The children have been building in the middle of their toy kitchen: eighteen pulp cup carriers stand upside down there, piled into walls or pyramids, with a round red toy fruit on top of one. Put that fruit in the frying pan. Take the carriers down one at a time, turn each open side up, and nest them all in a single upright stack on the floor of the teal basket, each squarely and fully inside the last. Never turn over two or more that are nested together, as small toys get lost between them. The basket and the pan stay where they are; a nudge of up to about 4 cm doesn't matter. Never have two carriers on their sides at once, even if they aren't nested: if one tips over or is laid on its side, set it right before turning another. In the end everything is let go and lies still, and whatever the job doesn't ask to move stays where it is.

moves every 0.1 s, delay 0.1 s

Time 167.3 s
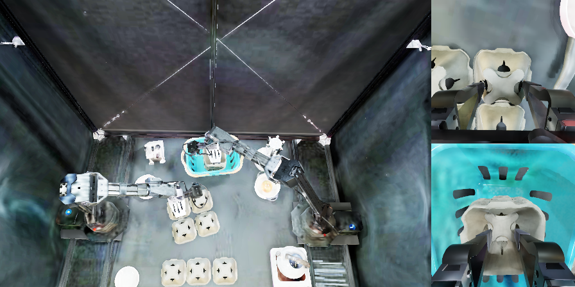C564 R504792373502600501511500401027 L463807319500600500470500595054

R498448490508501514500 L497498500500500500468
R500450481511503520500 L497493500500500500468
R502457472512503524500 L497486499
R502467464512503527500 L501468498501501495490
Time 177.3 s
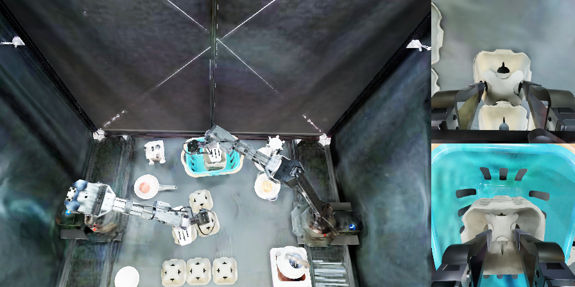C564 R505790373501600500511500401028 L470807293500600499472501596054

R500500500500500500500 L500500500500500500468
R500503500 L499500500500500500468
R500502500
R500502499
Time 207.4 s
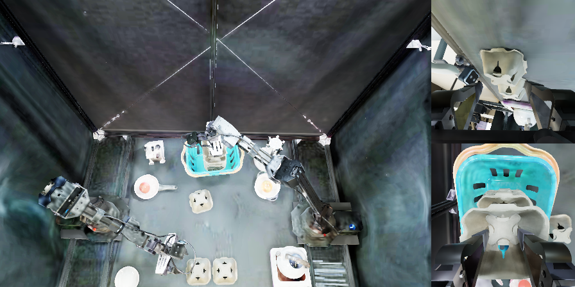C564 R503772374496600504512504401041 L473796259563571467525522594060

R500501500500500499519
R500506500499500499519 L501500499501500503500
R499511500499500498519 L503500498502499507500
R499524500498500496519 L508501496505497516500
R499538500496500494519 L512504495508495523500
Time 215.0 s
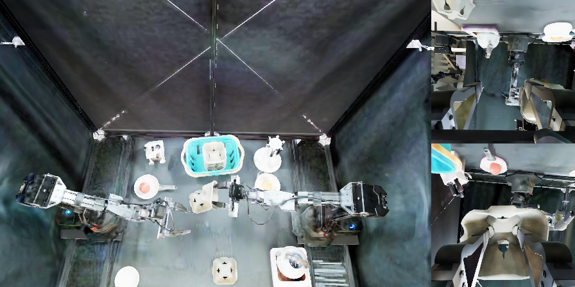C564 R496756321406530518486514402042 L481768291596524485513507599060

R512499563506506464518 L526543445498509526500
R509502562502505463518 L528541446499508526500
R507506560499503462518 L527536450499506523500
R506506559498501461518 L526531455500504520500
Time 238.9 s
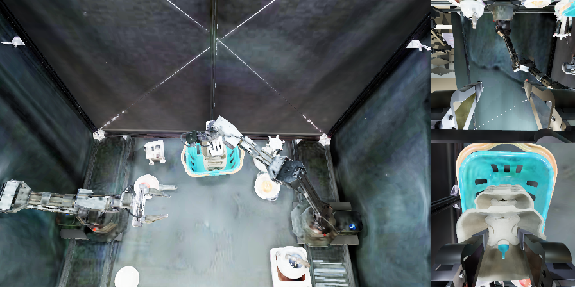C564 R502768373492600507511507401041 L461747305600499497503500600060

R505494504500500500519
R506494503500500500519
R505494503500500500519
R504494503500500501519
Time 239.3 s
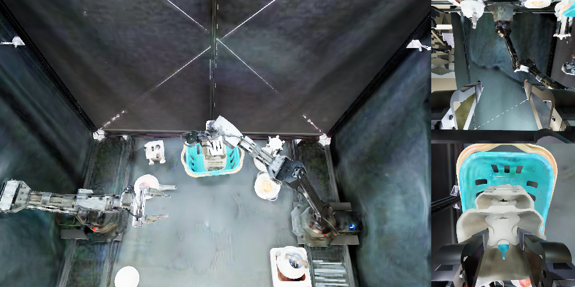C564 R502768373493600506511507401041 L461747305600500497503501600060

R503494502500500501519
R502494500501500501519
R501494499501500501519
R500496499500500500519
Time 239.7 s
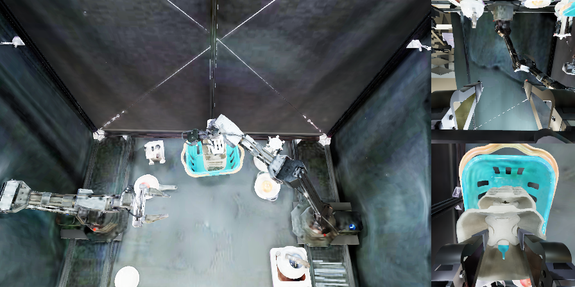C564 R503767374492599507511507401041 L461747305600499497503501600060

R500500499500500500519
R499501499500500500519
R499503500500500500519
R500501499500500500519
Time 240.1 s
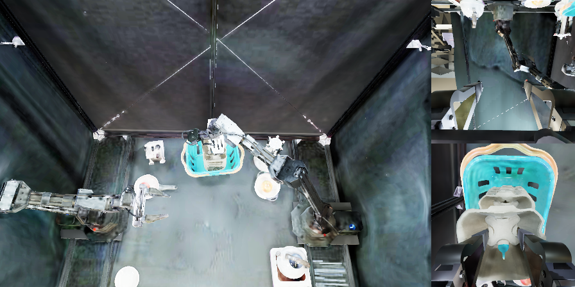C564 R503766374492599507511508401041 L461746305600499497503501600060

R500501499500500500519
R500500499500500500519
R500499499500500500519
R500499499500500500519
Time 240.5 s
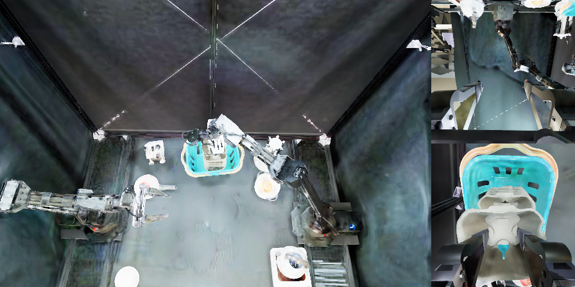C564 R503767374492599507511508401041 L461746305600499497503501600060

R500503499499500499519
R500508500499500498519
R500522500497500495519
R499535500496500493519
R499541501495500492519
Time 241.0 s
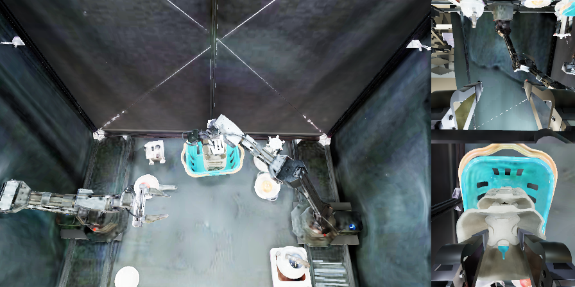C564 R504769374494600505511506401041 L461746305600499497503501600060

R499539501495500492519
R499531500497500495519
R499522500498500497519
R499515500
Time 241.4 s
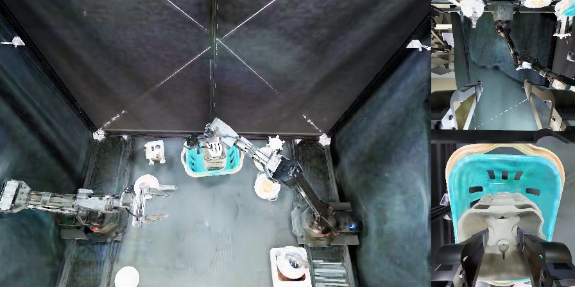C564 R504779374500600501511501401041 L461746305600499497503501600060

R500511499
R500509499499500499496
R499507500
R499498500
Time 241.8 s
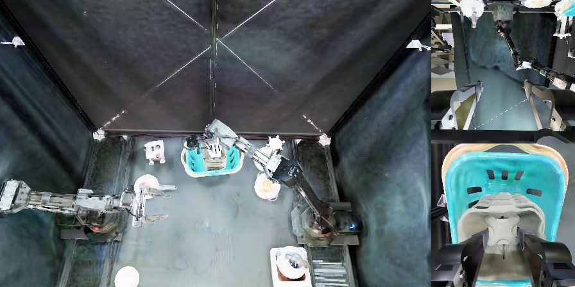C564 R504781374501600501511501401040 L461746305600499497503501600060

R499491500500500500500
R500475499502501504484
R500463499504501507484
R507453495509506516490
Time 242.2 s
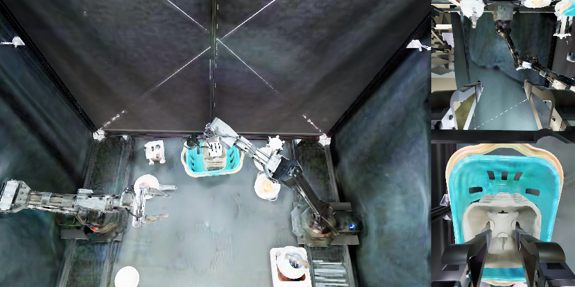C564 R504776374500600502511502401028 L461746305600499497503501600060

R507464495508506515500
R512463491511509521500
R522471486510515524500
R530469480510520529500
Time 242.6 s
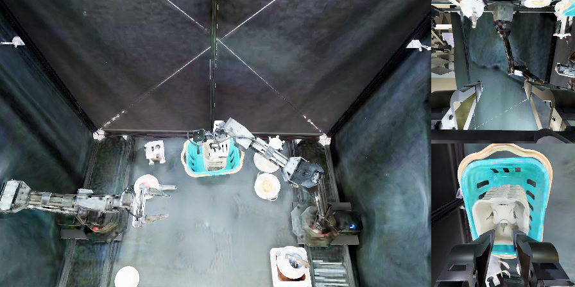C564 R507763371480597514500515401023 L461746305600499497503501600060

R537475476506523529500
R541481475503523529500
R540487476499522525538
R538491478496520522538
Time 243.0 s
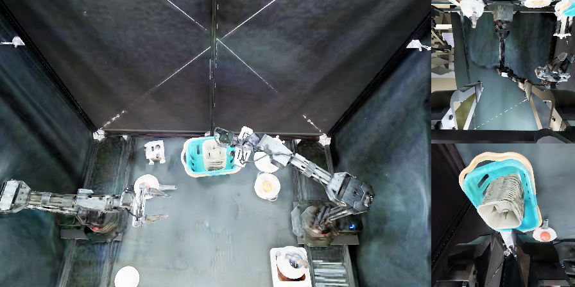C564 R520751362454583532467517407029 L461746305600499497503501600060

R531497483495516517526
R525499487495514514507
R516503493496510509500
R510505497497506505500
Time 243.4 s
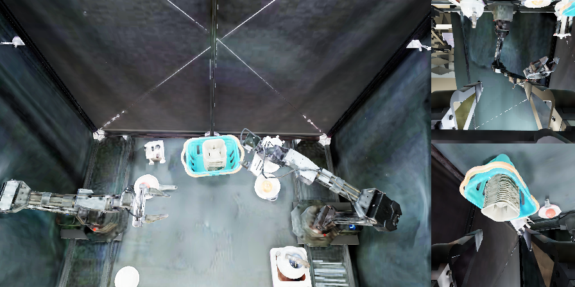C564 R531746355443573539448504415060 L461746305600499497503501600060

R504508501497503501500
R500509503498502499500
R498510505498502499500
R498510504
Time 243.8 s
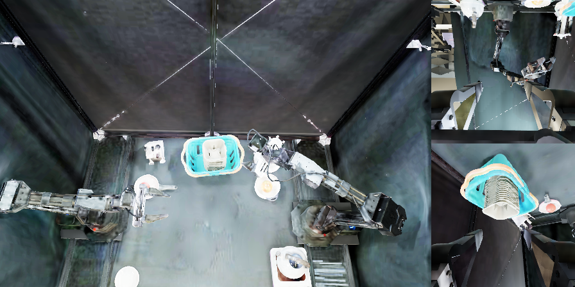C564 R533745354441571540445501417060 L461746305600499497503501600060

R498509505
R498509505
R498509504
R498506503
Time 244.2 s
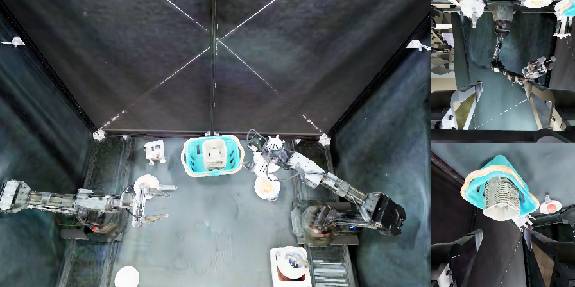C564 R533746354442571540444501417060 L461746305600499497503501600060

R499503502
hold
hold
hold
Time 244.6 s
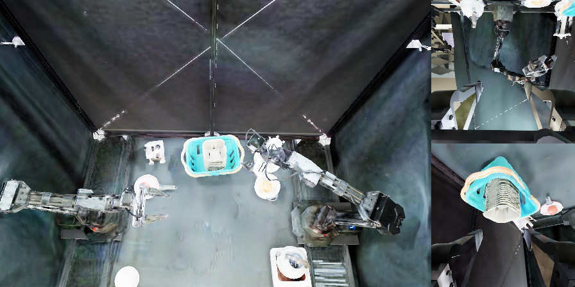C564 R532748355443572539444501417060 L461746305600499497503501600060

hold
hold
hold
hold
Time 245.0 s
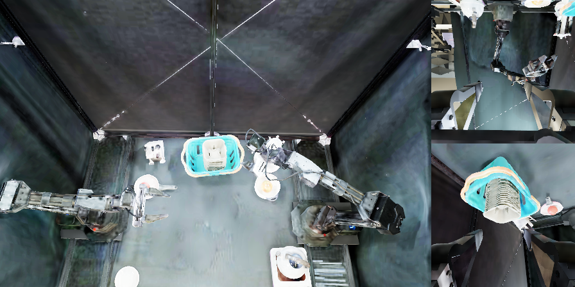C564 R532748355443572539444501417060 L461746305600499497503501600060

hold
hold
hold
hold
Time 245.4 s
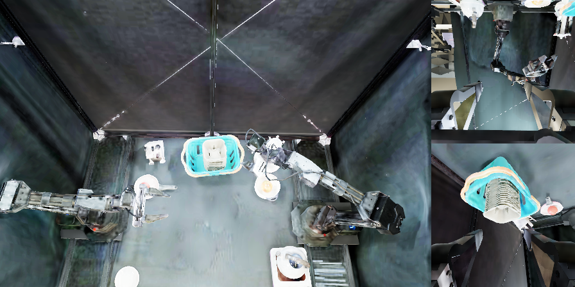C564 R532748355443572539444501417060 L461746305600499497503501600060

hold
hold
hold
hold
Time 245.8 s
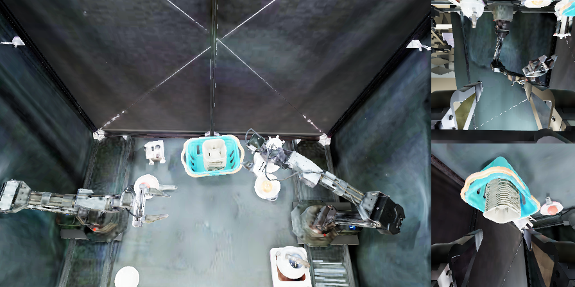C564 R532748355443572539444501417060 L461746305600499497503501600060

done
